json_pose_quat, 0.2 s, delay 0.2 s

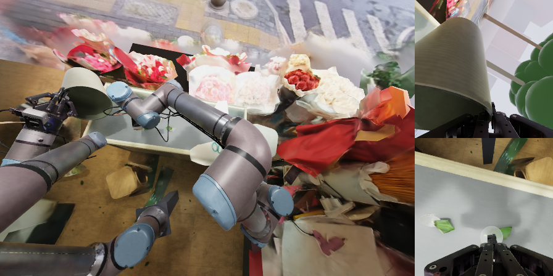R 532 251 59, 0 0 -100, 9 100 0, 1. L 621 487 297, 92 -38 2, 17 45 88, 6. Camera 205 46 773, 24 -16 -96, -22 -97 11
{"right": {"position": [0.532, 0.251, 0.059], "rotation": [0.000, 0.044, 0.999, 0.001], "gripper": 0.001}, "left": {"position": [0.621, 0.487, 0.297], "rotation": [0.675, 0.467, 0.520, 0.237], "gripper": 0.006}}

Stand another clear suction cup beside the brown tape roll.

{"right": {"position": [0.556, 0.130, 0.064], "rotation": [-0.001, 0.045, 0.999, 0.000], "gripper": 0.000}, "left": {"gripper": 0.000}}
